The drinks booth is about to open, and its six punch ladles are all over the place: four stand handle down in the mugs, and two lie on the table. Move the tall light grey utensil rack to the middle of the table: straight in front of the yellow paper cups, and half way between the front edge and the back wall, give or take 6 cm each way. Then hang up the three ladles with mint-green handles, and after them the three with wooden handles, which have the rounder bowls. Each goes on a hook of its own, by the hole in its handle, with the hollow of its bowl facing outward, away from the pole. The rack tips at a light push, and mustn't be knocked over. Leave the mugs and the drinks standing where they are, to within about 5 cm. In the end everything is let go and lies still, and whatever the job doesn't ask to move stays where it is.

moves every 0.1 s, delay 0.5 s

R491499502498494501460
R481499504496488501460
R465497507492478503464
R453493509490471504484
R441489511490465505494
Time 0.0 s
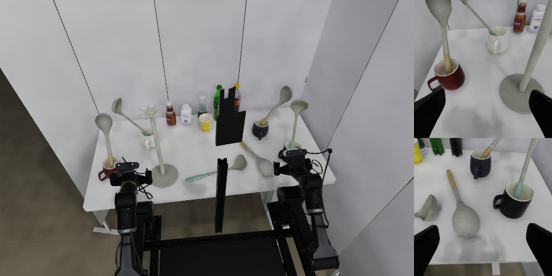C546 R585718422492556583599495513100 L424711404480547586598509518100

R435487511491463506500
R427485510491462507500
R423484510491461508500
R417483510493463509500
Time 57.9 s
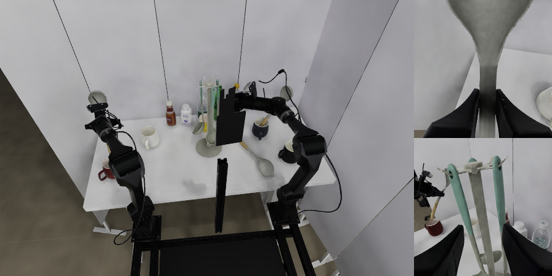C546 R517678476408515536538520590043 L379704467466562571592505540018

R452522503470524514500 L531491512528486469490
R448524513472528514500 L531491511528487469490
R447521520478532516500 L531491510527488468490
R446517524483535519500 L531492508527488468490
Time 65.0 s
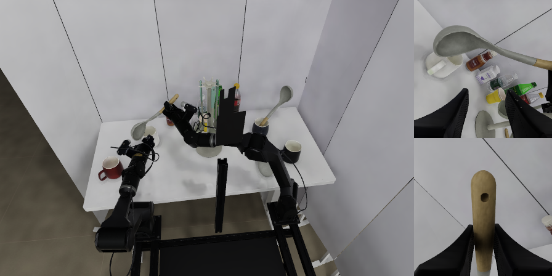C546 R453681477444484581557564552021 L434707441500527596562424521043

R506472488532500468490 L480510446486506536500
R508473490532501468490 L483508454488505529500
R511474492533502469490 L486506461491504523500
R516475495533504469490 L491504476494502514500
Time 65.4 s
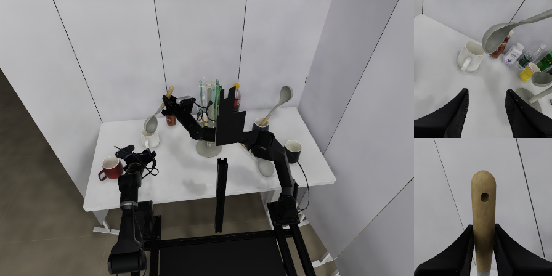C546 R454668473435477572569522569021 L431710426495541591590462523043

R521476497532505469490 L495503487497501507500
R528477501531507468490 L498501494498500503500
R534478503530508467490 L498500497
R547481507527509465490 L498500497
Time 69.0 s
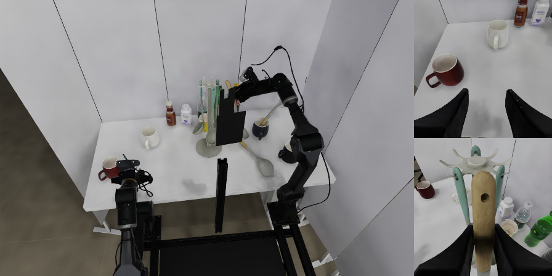C546 R524670477419549533538500593021 L424713405480552583598509518043

R491504503
R488505504
R489506506
R491506506
R493506505
R494506505
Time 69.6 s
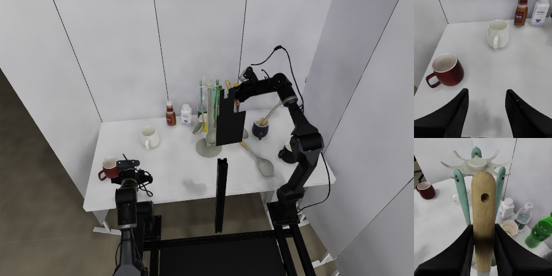C546 R523670477419549532537500593021 L424713405480552583598509518043

R494506505
R494506505
R493507504
R494507504
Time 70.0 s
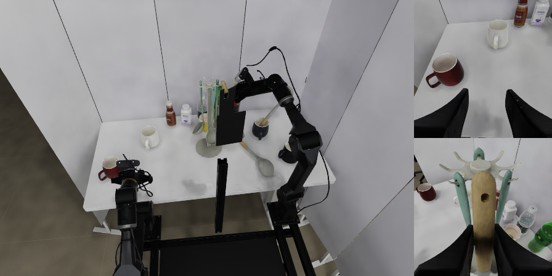C546 R519672478418548532536501593021 L424713405480552583598509518043

R495507504501501500490
R495507503501501501490
R494508504501501503490
R493508503501500504490
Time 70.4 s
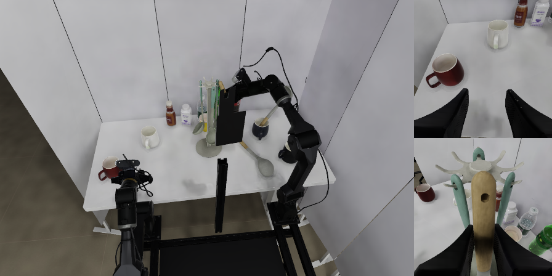C546 R516673479418548532537500593021 L424713405480552583598509518043

R493507502502500504490
R495506501
R498505500
R500503499
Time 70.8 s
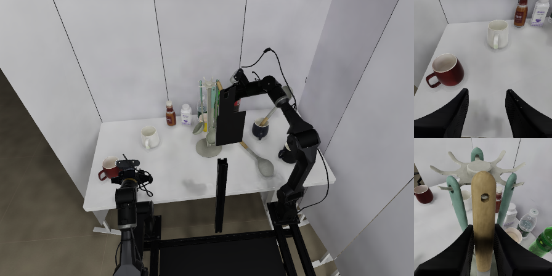C546 R514674481418547533538500593021 L424713405480552583598509518043

R501503499
R501503499
R501503499
R501503499
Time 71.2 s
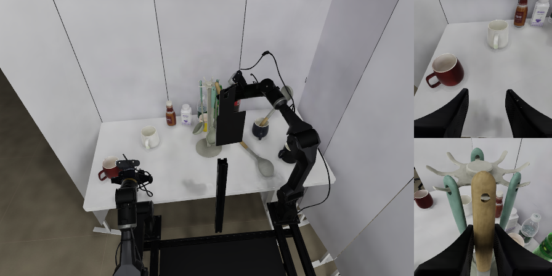C546 R511675481416543534537500593021 L424713405480552583598509518043

R501503499
R501503499
R501503499
R501503499
R501502499
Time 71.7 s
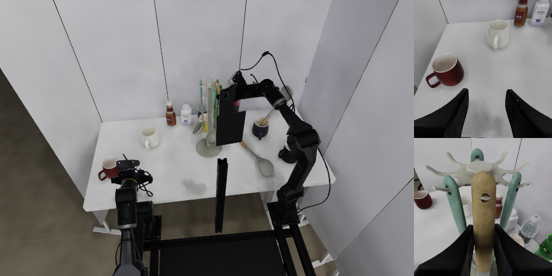C546 R511675482416542534538500593021 L424713405480552583598509518043

R500502498
R500502498
R500502498
R500502499
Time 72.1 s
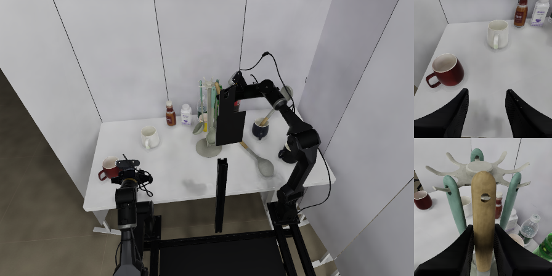C546 R511675481416542535538500592021 L424713405480552583598509518043

R500502499
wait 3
R500501499499499500514
R500501500500499500514
R500501500500500500512
R500497503
R501496504
R501495504
R500496503
R500496502
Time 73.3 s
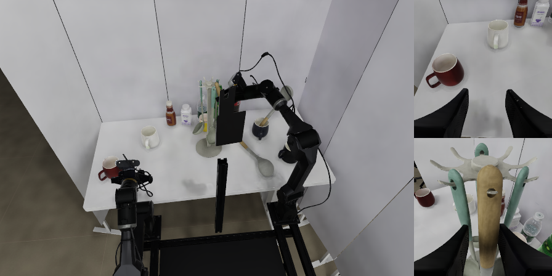C546 R511677480416544532536501593033 L424713405480552583598509518043

R510492497
R521488491
R534490483498501499510
R542496475495502497510
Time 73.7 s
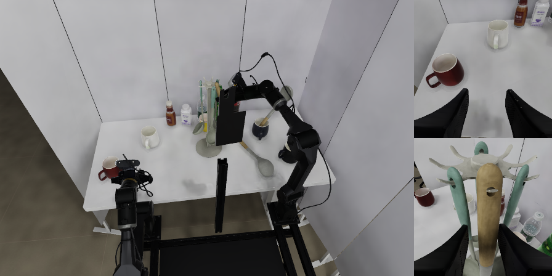C546 R511677480416544533536500593033 L424713405480552583598509518043

R543524474488508493505
R542549476482513489500
R540569480479517485500
R541576483479519484500
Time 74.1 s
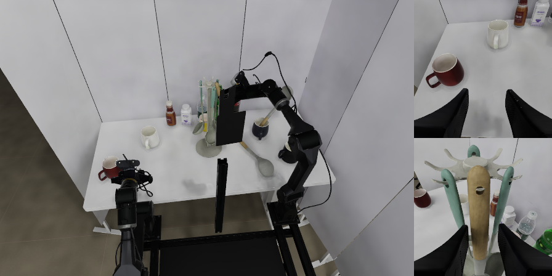C546 R516675481417543536539500592035 L424713405480552583598509518043

R541576484481520484500
R541575485484520484500
R541574485486519484500
R540573484487519484500
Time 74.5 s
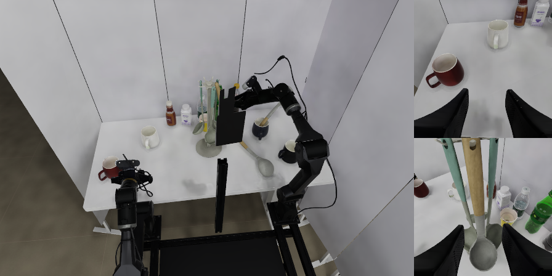C546 R530682474425554538549507587042 L424713405480552583598509518043

R539572484488518484500
R539571483489517484500
R535567484491514486500
R532563486492512487500
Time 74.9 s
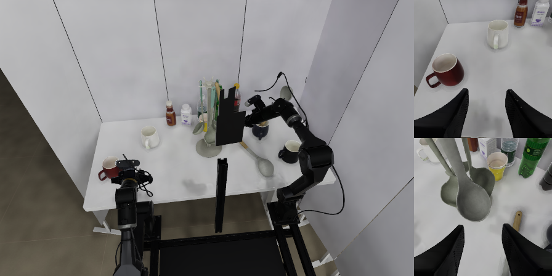C546 R544707468445575538568513572042 L424713405480552583598509518043

R521552493494508491500
R512543498496505494500
R505527500498502496500
R502514500
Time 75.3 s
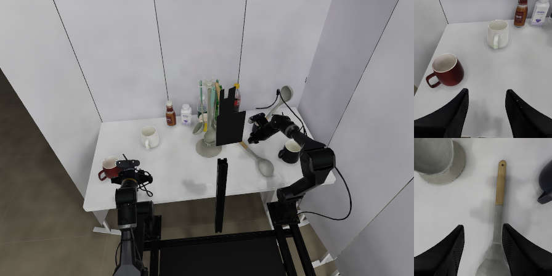C546 R557731463468588536583508555042 L424713405480552583598509518043

R501507499
R500505498
R500505497
R500505497
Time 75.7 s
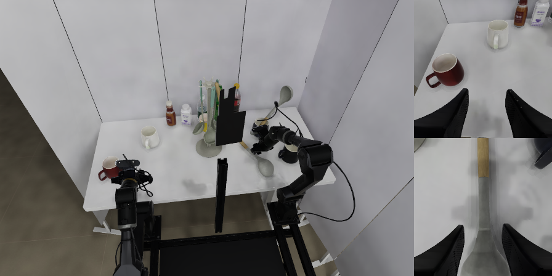C546 R564746460480592533589502546042 L424713405480552583598509518043

R501505498
R500503498
hold
hold
